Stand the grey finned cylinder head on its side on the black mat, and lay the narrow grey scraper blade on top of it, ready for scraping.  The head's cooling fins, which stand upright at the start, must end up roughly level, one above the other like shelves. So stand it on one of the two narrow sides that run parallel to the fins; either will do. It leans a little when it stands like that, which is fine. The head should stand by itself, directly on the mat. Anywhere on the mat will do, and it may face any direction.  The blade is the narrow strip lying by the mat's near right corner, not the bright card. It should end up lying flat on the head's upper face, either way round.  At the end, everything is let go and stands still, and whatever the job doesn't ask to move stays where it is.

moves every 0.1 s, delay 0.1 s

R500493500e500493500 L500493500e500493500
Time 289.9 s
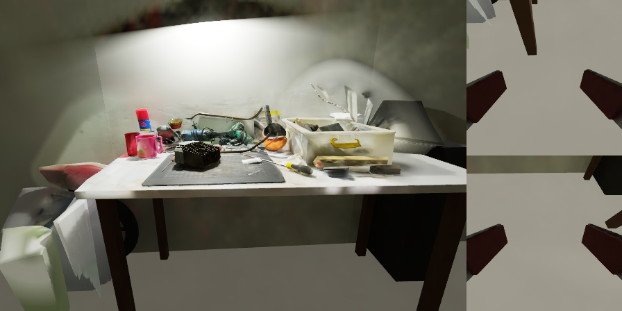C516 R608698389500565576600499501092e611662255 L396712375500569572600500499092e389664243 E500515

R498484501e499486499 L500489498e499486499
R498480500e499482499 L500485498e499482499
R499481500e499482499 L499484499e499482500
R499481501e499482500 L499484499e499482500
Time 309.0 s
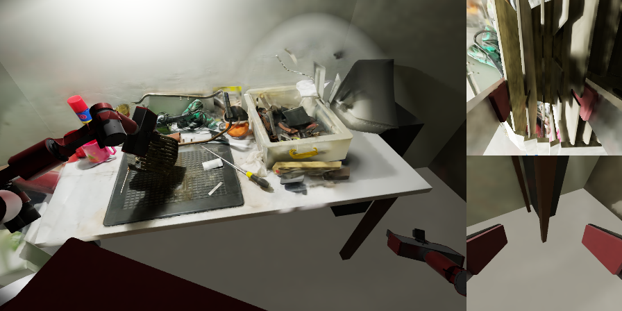C543 R647691346523566572596499471092e611656217 L422635419515578561474563427054e351608332 E518542

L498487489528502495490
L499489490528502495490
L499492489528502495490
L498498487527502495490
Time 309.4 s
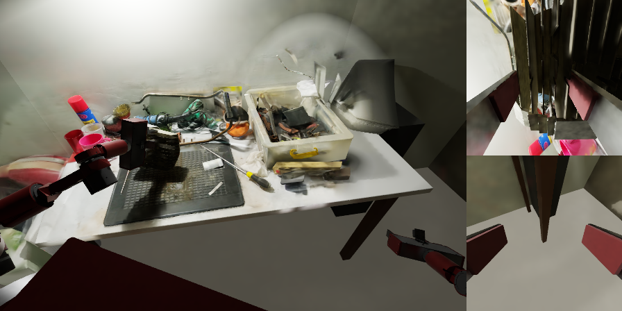C543 R647691346523566572596499471092e611656217 L421628416522543588479590461042e346624309 E518542

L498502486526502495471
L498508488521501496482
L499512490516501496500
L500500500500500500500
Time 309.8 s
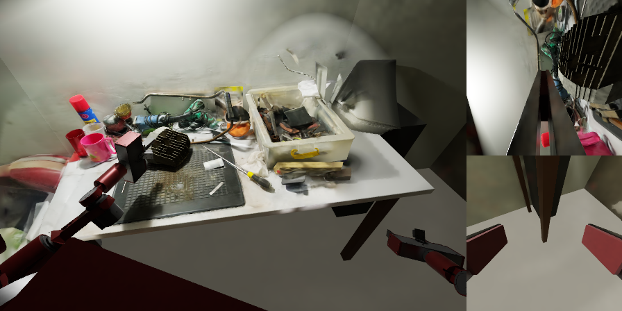C543 R647691346523566572596499471092e611656217 L421627411527507596485599497000e356644281 E518542

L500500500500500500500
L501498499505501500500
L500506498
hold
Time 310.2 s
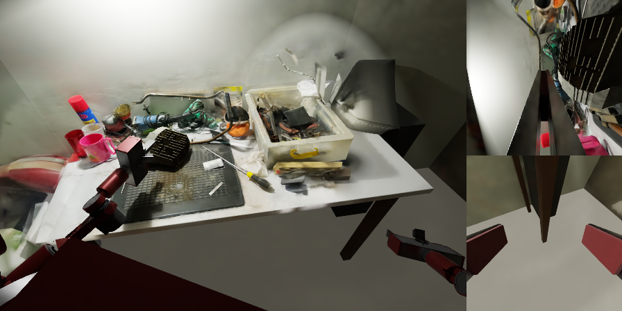C543 R647691346523566572596499471092e611656217 L421629411527505596486599499000e361647276 E518542

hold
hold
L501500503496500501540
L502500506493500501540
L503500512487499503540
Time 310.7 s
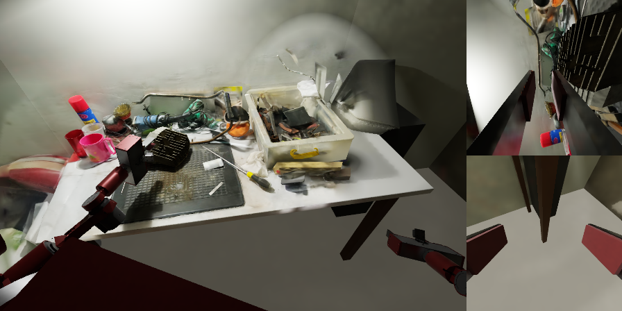C543 R647691346523566572596499471092e611656217 L421629412527508596486599495030e358644281 E518542

L503502517481499504519
L505501523475499506500
L506500527471499507500
L505497529470499507500
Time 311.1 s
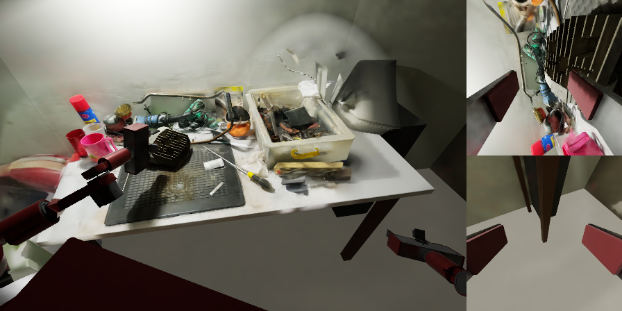C543 R647691346523566572596499471092e611656217 L424631419524540588480591464060e348626308 E518542

L504497529469498507500
L506498528469498507500e529437572
L507500528469498506500e542446564
L508501527469498506500
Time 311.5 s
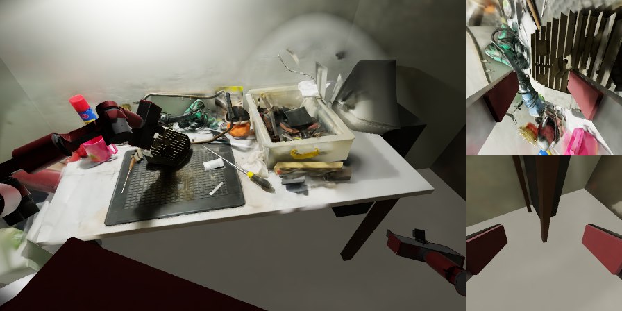C543 R647691346523566572596499471092e611656217 L425634431515579560472561426060e355600341 E518542

L510502526470498505500
L510503522475499504500
L509504518480499503500
L507508510489499501500
